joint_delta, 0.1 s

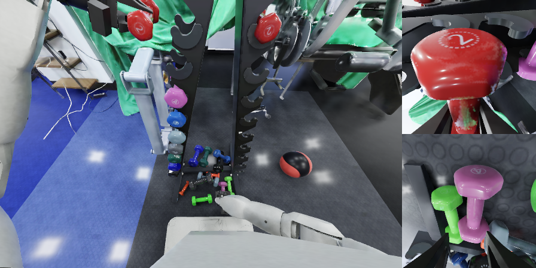R joints -15 -26 77 70 96 12 58, 325 -121 126, 25 -25 -94, 5 97 -24, 43. L joints 57 56 -24 -105 10 -34 67, 576 190 1067, 31 -86 -40, -1 41 -91, 29. Torso joints -611. Base. Camera 159 58 1161, 57 -1 -82, 0 -100 0

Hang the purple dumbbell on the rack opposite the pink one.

R500515501466504496479501 L522464489497488519499471 B500500499
